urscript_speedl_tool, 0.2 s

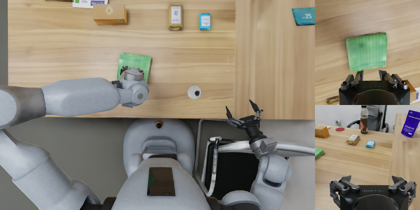R 345 876 -13, -22 57 79, 96 0 27, 102. L -112 902 138, -10 93 36, -97 -17 17, 40. Camera 1061, 0 100 -3, 100 0 0

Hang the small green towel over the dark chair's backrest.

speedl(in_tool([0.000, 0.000, 0.000, 0.00, 0.00, 0.00]), a=5) # right
rq_move(0) # right
speedl(in_tool([-0.009, 0.155, -0.128, 0.00, 0.00, 0.00]), a=5) # left
rq_move(155) # left
